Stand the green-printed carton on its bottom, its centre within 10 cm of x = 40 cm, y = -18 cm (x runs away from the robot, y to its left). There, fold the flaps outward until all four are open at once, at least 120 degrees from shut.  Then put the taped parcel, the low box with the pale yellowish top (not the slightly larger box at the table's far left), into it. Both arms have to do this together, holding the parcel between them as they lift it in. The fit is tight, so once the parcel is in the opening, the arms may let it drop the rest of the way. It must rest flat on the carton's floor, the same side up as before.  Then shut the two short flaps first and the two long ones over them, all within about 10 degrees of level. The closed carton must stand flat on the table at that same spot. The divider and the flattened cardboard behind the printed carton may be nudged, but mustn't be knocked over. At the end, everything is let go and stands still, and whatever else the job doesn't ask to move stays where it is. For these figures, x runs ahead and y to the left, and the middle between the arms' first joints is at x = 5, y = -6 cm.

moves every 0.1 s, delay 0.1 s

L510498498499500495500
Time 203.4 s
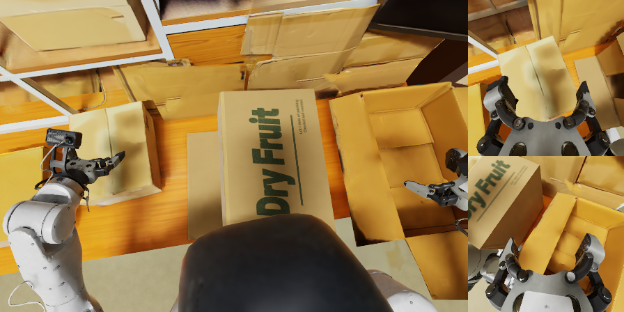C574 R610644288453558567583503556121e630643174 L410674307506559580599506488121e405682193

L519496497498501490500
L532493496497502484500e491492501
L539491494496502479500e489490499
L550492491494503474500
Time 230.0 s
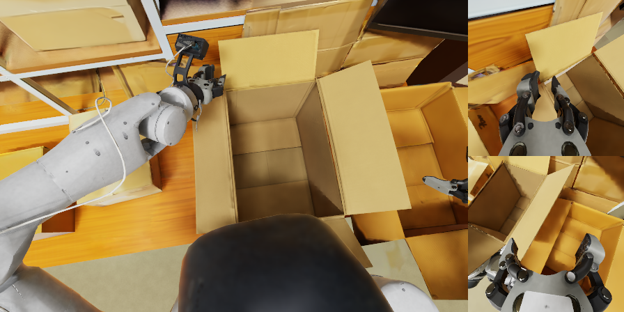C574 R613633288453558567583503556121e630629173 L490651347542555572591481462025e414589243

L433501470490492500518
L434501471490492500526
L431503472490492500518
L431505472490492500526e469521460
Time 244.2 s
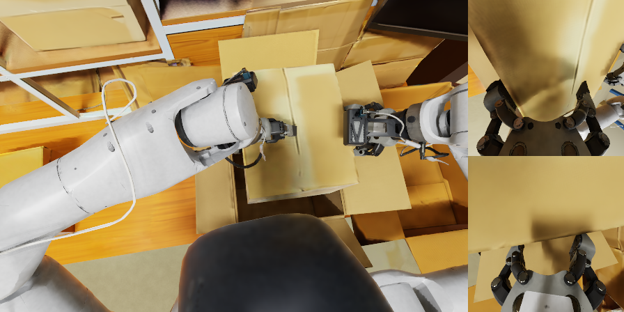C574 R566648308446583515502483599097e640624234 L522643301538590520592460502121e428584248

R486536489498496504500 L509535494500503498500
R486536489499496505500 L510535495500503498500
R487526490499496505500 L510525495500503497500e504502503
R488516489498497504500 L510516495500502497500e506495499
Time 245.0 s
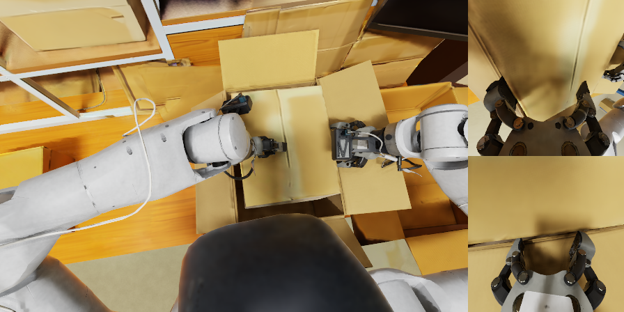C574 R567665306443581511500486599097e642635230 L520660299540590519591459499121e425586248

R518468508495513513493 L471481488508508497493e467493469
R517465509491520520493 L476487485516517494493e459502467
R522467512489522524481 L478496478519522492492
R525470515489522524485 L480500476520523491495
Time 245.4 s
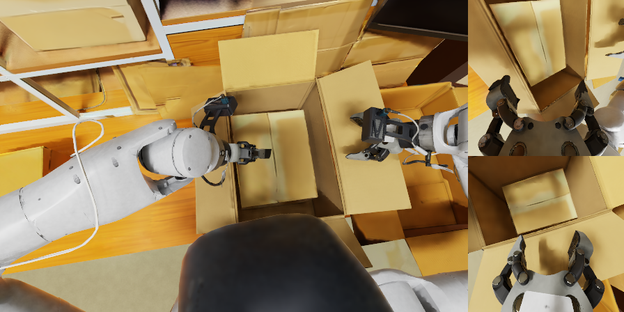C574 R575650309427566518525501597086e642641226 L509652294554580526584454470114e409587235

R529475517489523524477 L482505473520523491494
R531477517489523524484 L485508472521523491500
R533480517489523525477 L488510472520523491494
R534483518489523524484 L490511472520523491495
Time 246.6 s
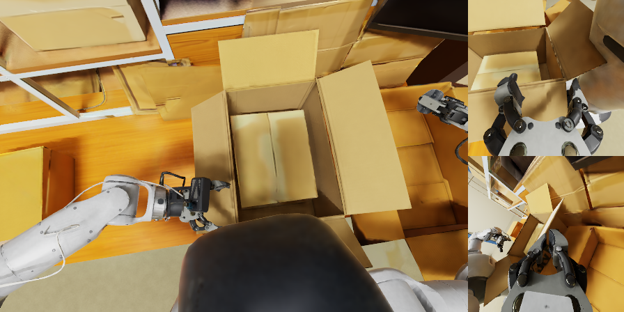C574 R617645331423518561557563554000e641652217 L501663260595530492488511401093e384619218

R490543502 L512509475520523491494
R488534498e500503492 L514508478519522492500
R490518498e500500494 L513506484511513496500
R495512498 L512504487503504499500e503508507
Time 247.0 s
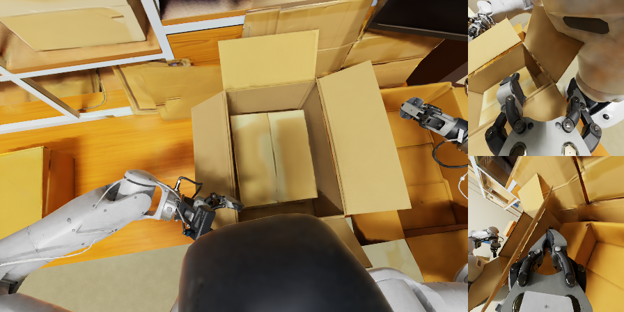C574 R613658331423519561557563553000e641653216 L506667251593524472465536414087e387623226

R498504499 L507502493e500506501
R499502499 L503500497
R499502499
hold
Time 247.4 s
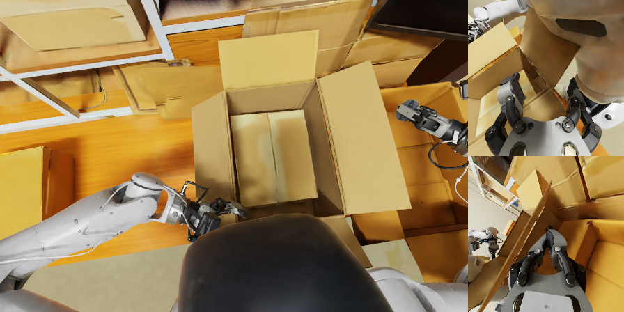C574 R613659331423519560557563553000e641653216 L508667249593524471464536414087e387624227

hold
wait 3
L508502497
L517504495
L526507490
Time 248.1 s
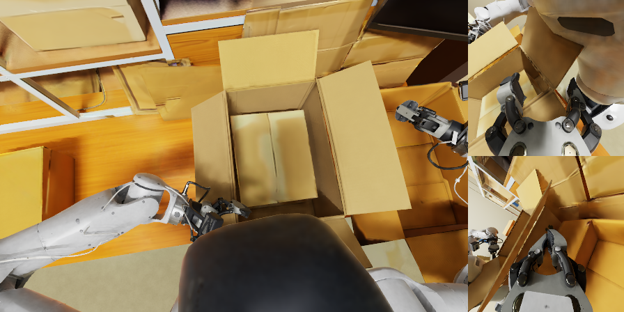C574 R612659331423519560557563553000e640653215 L510668249593524472465537414087e388625229

L531508489
L521497491494499504500
L509485496489497508500e502491503
L505471499484494511500e501478499
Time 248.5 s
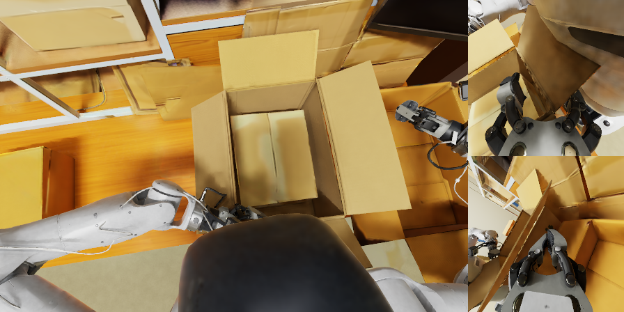C574 R612659331423519560557563553000e640653215 L519669245592527472465529411087e392624235

L507461499480492513500
L503456512487495509500
L499455527494498504500
L496464534497497503500
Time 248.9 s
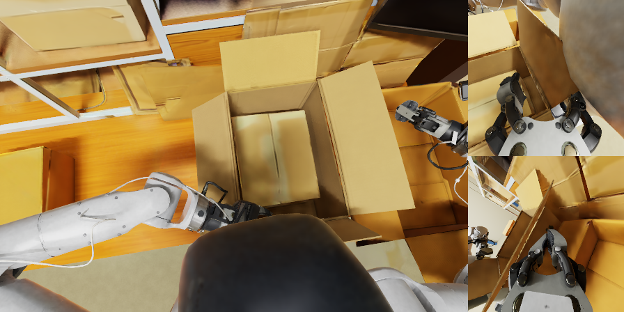C574 R612659331423519560557563553000e640653215 L520651249590534472470500404087e394612236

L496472530498497503500e505489502
L495484536499496504500e507495507
L495491545499495505500
L496505551501494509500
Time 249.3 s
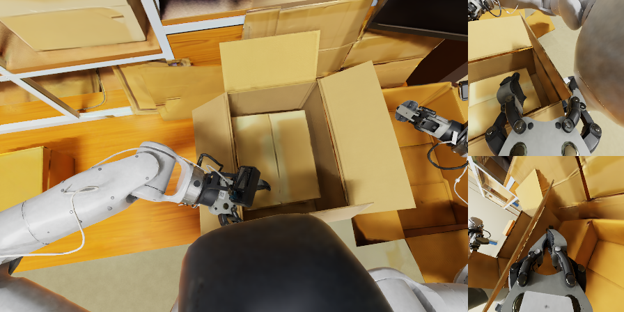C574 R612659331423519560557563553000e640653215 L519644261589538475475496403087e397607238

L496516555503493513500
L498527551503491516500e519497521
L500534547503489519500e520499521
L502539535502490517500
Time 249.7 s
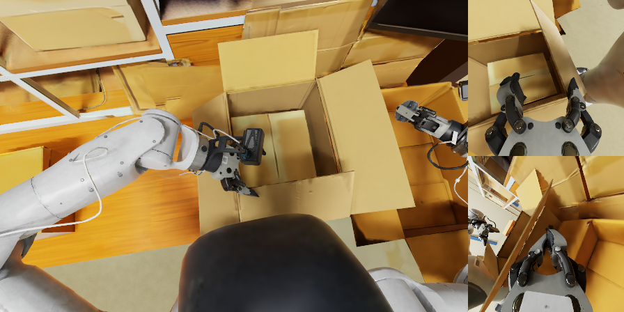C574 R612659331423519560557563553000e640653215 L518653283581557488487496401087e405604245

L503542528501492516500
L501539516500495511500
L501530508500497506500
L499523504
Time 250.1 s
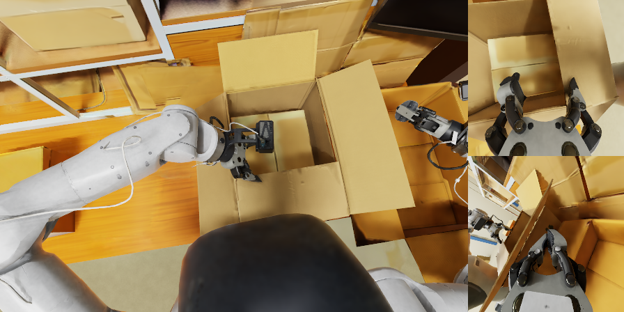C574 R612659331423519560557563553000e640653215 L519668292570571497498497400087e412604251

L500519502e499516505
L499513501e497514503
L500507500
L496495502
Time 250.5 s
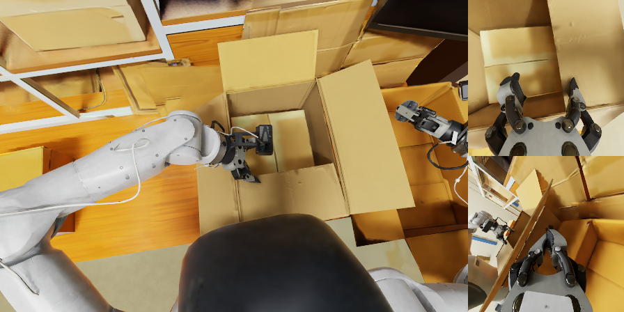C574 R612659331423519560557563553000e640653215 L519675293569572497499497400087e412608253

L493486502
L483474513499495493492
L475467523498490486492
L465472540496484478489
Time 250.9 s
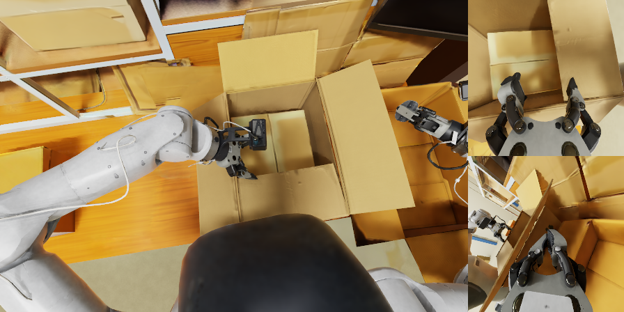C574 R612659331423519560557563553000e640653215 L515668295574567499503495400083e408609250

L462479547494480472493
L460492554492478471490e477546486
L464496555493479471493e487549492
L468502558493479470490
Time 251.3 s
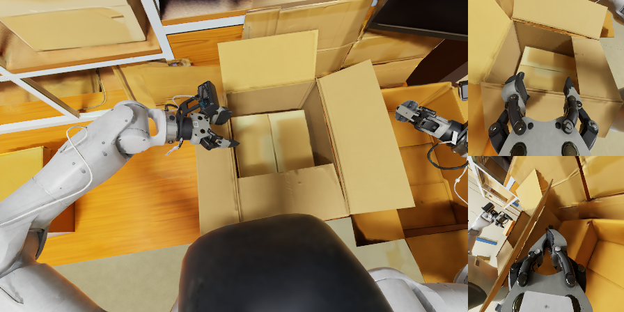C574 R612659331423519560557563553000e640653215 L502659315592535517525481405071e399621244

L471505559492479470493
L478511558492481473491
L485513556494483476494
L498513547497490486494e529534520
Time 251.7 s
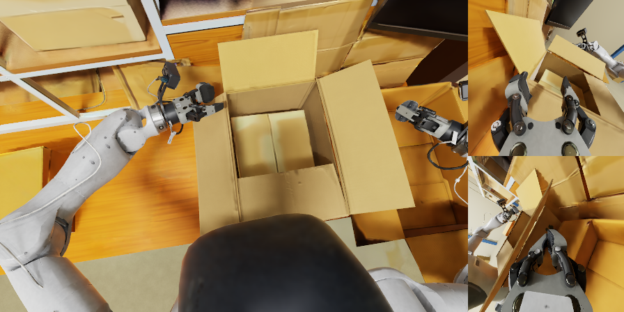C574 R612659331423519560557563553000e640653215 L493660340591500542538458418060e402637247

L508511539499497496500e533525522
L520501529
L528497522
L526490510502501504500
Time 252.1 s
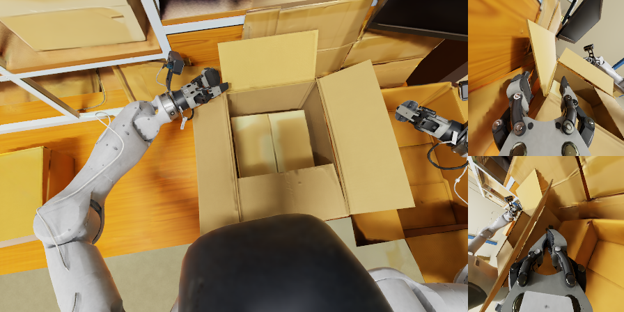C574 R612659331423519560557563553000e640653215 L498663354588494547539453421056e413645254

L518483503505501509500
L513474497509503517511
L514472492511506522511
L512467482515509526519e490468498
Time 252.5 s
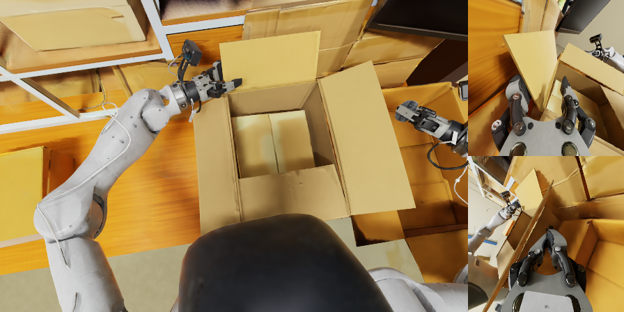C574 R612659331423519560557563553000e640653215 L506657355590506544544467416062e416639257

L511470473516510530513e487467494
L510471462514511526514
L511472453513511522508
L512488449506508519505
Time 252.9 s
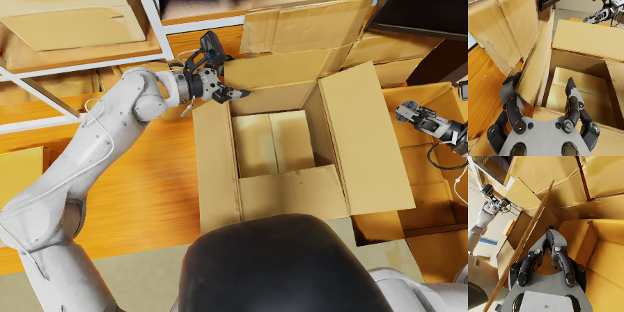C574 R612659331423519560557563553000e640653215 L509648342588533535537501407082e411626255

L516499447499506517500
L519516449495505518500e498488496
L520526453494504521500e506491504
L520535461493504519500
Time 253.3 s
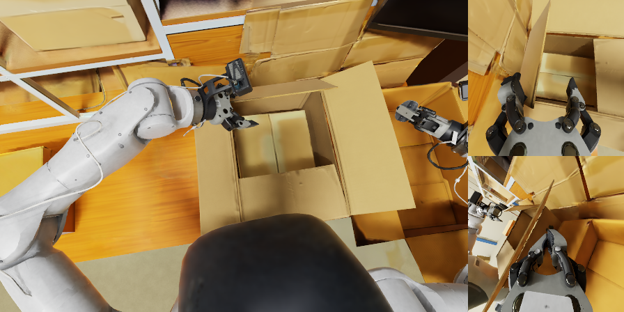C574 R612659331423519560557563553000e640653215 L514651322577556529529509405084e407618252

L519539468494505517500
L511538480496503512500
L507530487498502506500
L502525494499500503500
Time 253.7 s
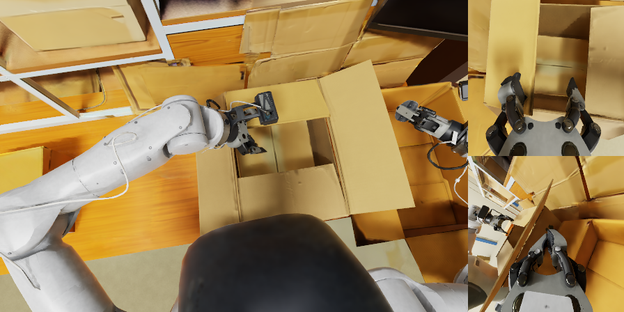C574 R612659331423519560557563553000e640653215 L520665311565573521522508403084e412617255

L501522496e500515503
L501515498e500513502
L501509498
L497498499
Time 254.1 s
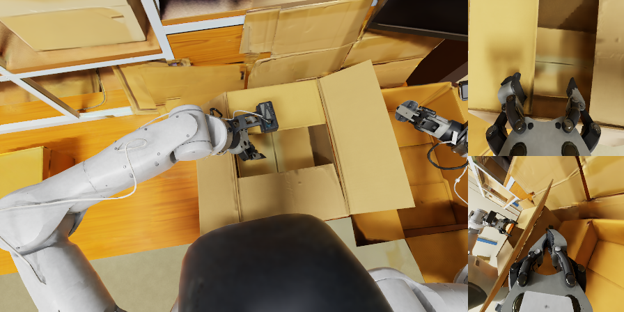C574 R612659331423519560557563553000e640653215 L520673309564574521522508403084e412620256

L494491499
L480477494500500500496
L468466488
L452465482503499493478
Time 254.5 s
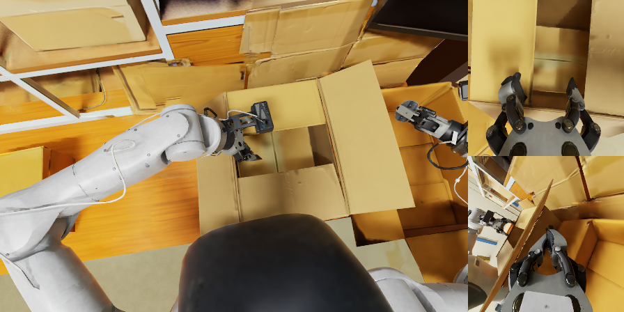C574 R612659331423519560557563553000e640653215 L515668307564575520522507403083e407620251

L444470476505499486480e445517440
L435484471505498482468e445529423
L434493469505497479477
L433511468504497479467
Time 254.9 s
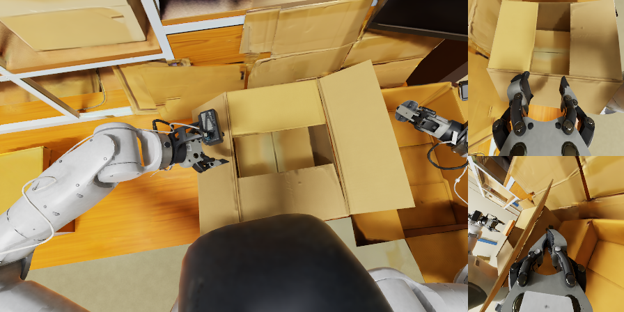C574 R612659331423519560557563553000e640653215 L492657297578558524524508403050e389624228

L435523468504497480477
L444543471503496480472
L453557475503496480482
L470572479502498480485
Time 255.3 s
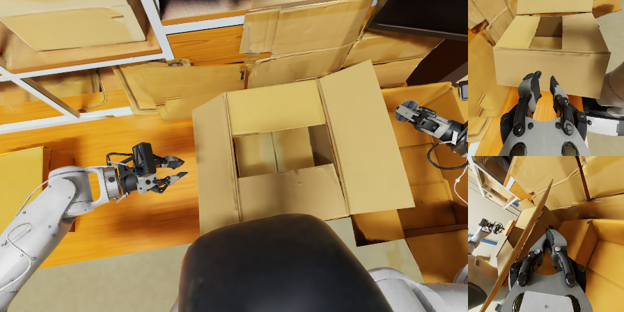C574 R612659331423519560557563553000e640653215 L470665287590530530529509405010e380630201

L480581482502498478495
L498584486501499482500e506544527
L510582490500500487500e512552531
L514555495499500493500
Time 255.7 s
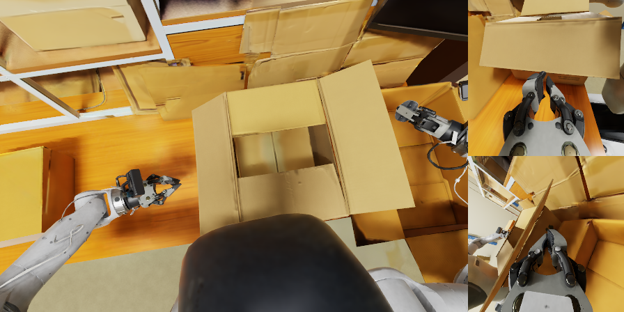C574 R612659331423519560557563553000e640653215 L465693283594505533533506406000e382640204

L511532500
L505513501
L502505499
hold
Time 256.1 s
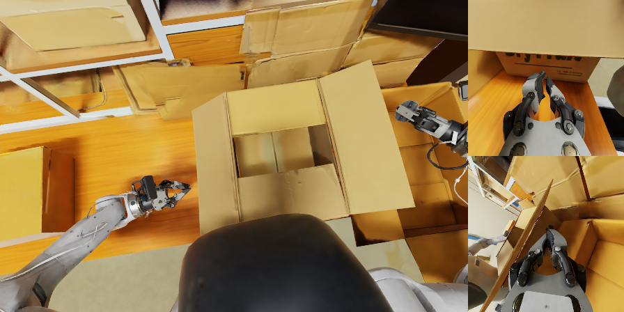C574 R612659331423519560557563553000e640653215 L468705283594501533533504406000e385650210

hold
L508501501
L516501503
L529501506
L537501508
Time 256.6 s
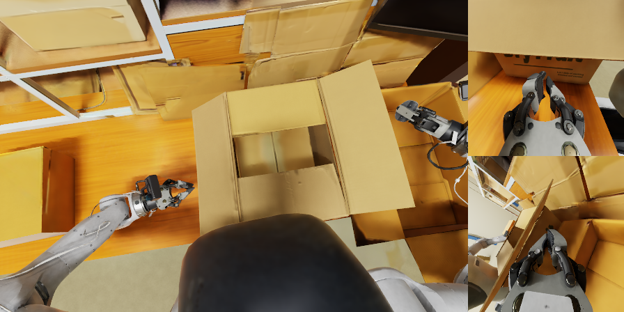C574 R612659331423519560557563553000e640653215 L473706284594502534534504406000e385651211

L533495507500500499500
L525491505
L506482502499499501500
L492474499
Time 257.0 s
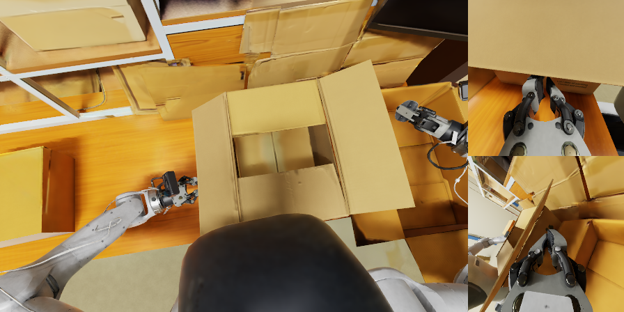C574 R612659331423519560557563553000e640653215 L484704285594502534534503406000e387653214

L481468499500500503500
R499500501 L480466498499500504500
R492502507 L481454498499500505500
R485505513 L484445496499500506500
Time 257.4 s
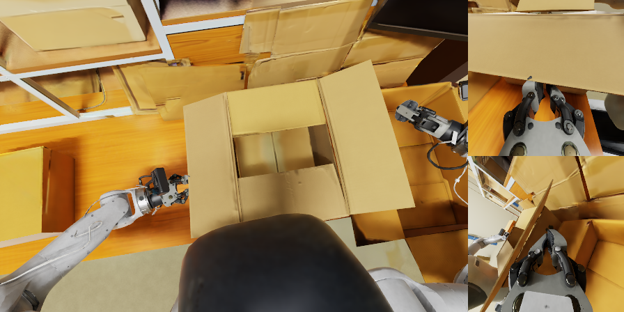C574 R612659332423518561557563553000e641652216 L477692284594507534534502406000e383644207

R475507519500498499500 L489438496500500507500
R470509523 L492438494499500508500
R470508522499498499500 L504438497499500508500
R472507520 L514439502499501508500
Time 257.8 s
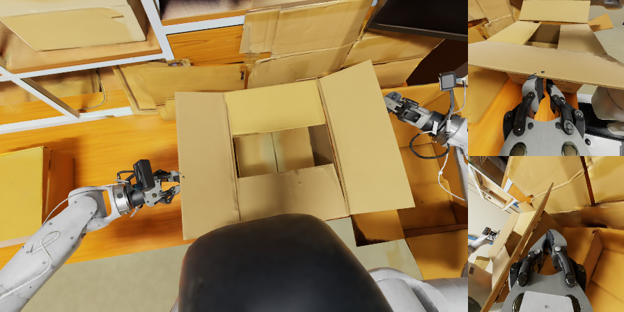C574 R602662341422518560556564553000e642645222 L474667283592520534535501406000e380631198

R477493511499498498500 L528444503499502509500
R481482501498498496500 L536449505500501509500
R482471498499499497500 L547458504499502509500
R482468497499500497500 L553467505499502509500e507513557
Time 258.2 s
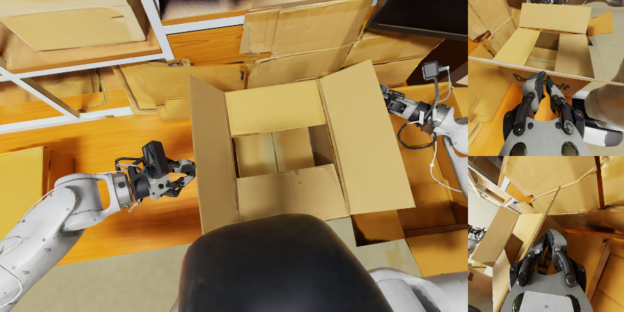C574 R595659344422522558557563552000e642640227 L484650285588532534535502406000e381629203

R472466495498500495500 L558479504498503510500e515516569
R461462494497499494500 L561489504497502509500
R448467491496498492500 L560503505497502510500
R442475490495498490500 L558514505497503512500
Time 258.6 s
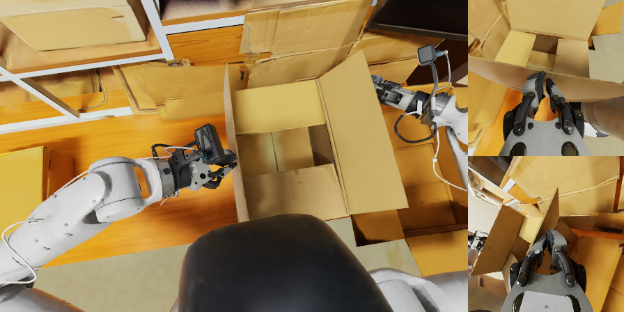C574 R583647342424531558562563547000e642637228 L507644288583547532535503406000e389633228

R439489489494498489500 L551529505495502513500
R438500490493498488500 L545537504495501514500e545503550
R441516489492498487500 L531537502496501512500e536507534
R445527490492498487500 L521531500496502508500
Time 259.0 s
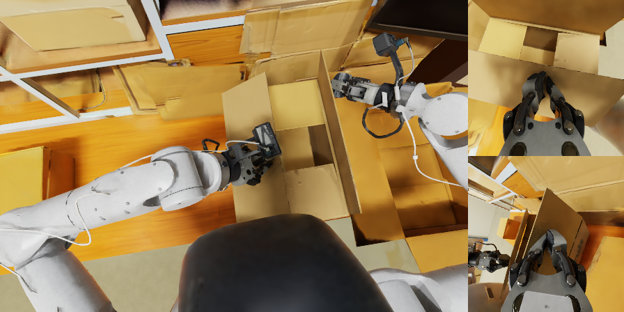C574 R560644340430547553570558541000e639624237 L525656289573563528533504406000e405633250

R455537491492498488500 L511526502497501507500
R463542493492498488500 L507522501498500506500
R477535495494499491500 L504515501499500504500
R486526496496499493500 L502512501499500504500
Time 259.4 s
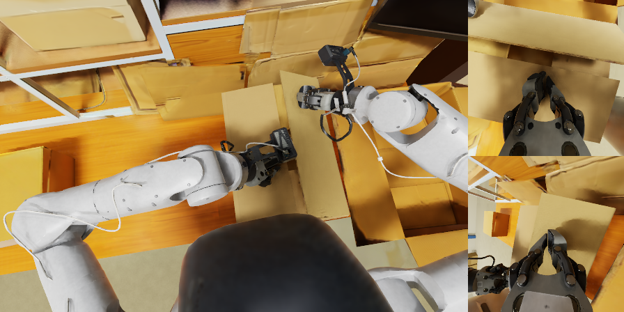C574 R544657338438563547578551536000e632611248 L530665289567570525532503405000e412634255

R492520498497499495500 L500506501
R494519499497499496500 L500500500
R497515501498500497500 L495488499
R499511500498500497500 L490478498
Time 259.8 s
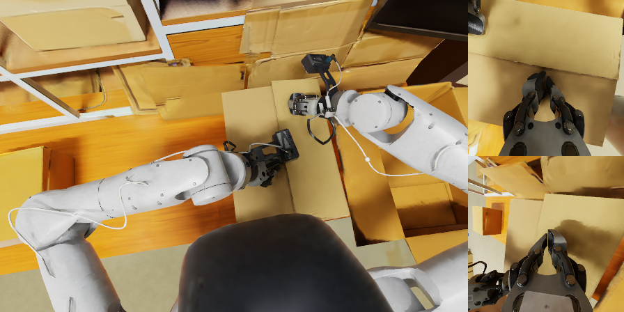C574 R540666337441569543581548534000e628608252 L530667289565573524532503405000e412633256

R500504500 L481468497501500499524
R501498501 L475465495501500499524e483493487
R508484501500501500514 L469467493501500500540e480496484
R514472502500501500507 L467471491500500500530
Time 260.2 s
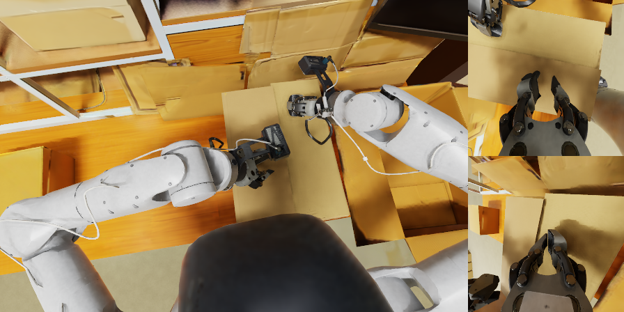C574 R540666337442571541582547534001e628608253 L522656287565572524531503405026e407631252

R523465504501501501527 L464475491500499500540
R529463505502501501522 L463477491501499500532
R535466505501501501540 L462480490501500500540
R537471504501501501530 L461482489501500500532
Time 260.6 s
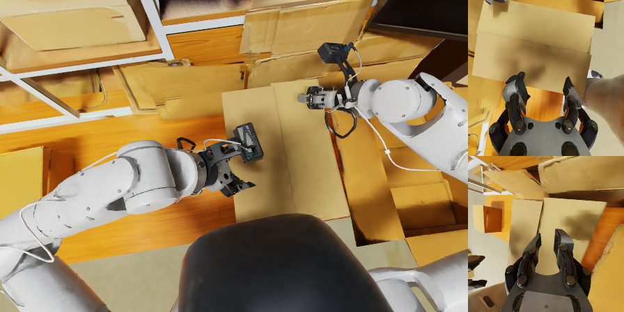C574 R550654336442571541582547534031e631608247 L508646283565572523531502405077e398629243

R539475504501501501540 L466486491501499500535
R540477503501501501531 L472490493501499500522
R542479503501501501540 L484494496500500500514
R542481502501501501532 L492497498500500500505
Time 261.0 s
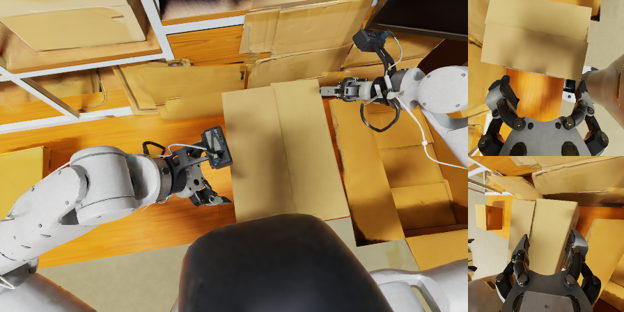C574 R565645336442570541582547534082e635612241 L495641280565572524532503405117e390627233

R534486502500501501532 L497499499e497494494
R526490502500501501519 Le497492495
R514495502500501500509
R505498501
